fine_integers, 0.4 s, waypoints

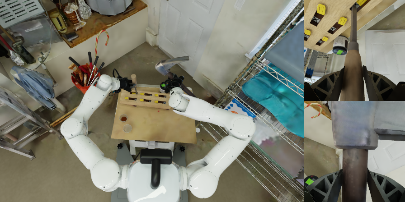R 608 -99 340, 94 12 -33, 32 -64 70, 33. L 616 147 214, 45 -64 -62, 80 60 -5, 29. Camera -31 25 1220, 45 -1 -89, 3 -100 2
60807,-9892,33991,20213,10429,15219,3274,61572,14699,21423,9996,20712,-5410,2924

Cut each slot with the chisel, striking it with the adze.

59155,-14684,28375,24334,7459,12749,0,61837,16686,21730,10017,20670,-5423,0
